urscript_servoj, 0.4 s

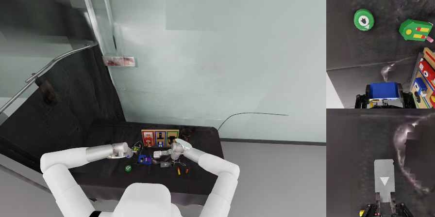R joints 86 32 -108 -86 30 40 51, 425 -95 59, -2 16 -99, 100 9 0, 19. L joints -113 46 129 -109 124 -36 27, 408 135 145, 18 -30 -94, 98 8 16, 54. Camera -41 -64 1186, 67 5 -74, 8 -100 1
servoj([1.5031, 0.5639, -1.8840, -1.4956, 0.5242, 0.7065, 0.8988]) # right
rq_move(186) # right
servoj([-1.9755, 0.8087, 2.2567, -1.9033, 2.1659, -0.6230, 0.4732]) # left
rq_move(59) # left

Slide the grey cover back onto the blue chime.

servoj([1.4721, 0.7629, -1.7602, -1.6549, 0.6101, 0.5670, 0.7547]) # right
rq_move(235) # right
servoj([-1.8154, 0.9400, 2.2520, -1.9393, 2.1390, -0.4200, 0.2674]) # left
rq_move(110) # left
